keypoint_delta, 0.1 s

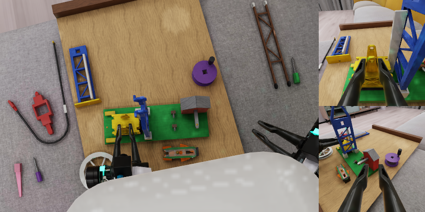R 188 628 83, -78 25 57, 59 0 81, 14. L -71 701 92, -8 17 98, 100 0 8, 16. Camera 781, 0 98 20, 100 0 0

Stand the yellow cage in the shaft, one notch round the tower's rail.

R500500500502501504497501496 L502502500484500499516500502
